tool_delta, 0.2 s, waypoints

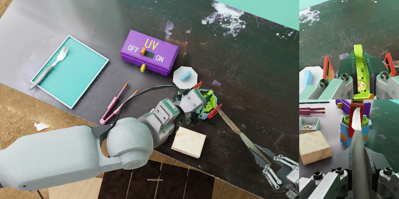R 277 748 91, -60 32 73, 76 -6 65, 18. L 161 728 235, 67 53 52, 61 -1 -79, 9. Camera 863, 0 96 29, 100 0 0

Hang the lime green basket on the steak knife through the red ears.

R501501505500500500482 L500500500500500500491
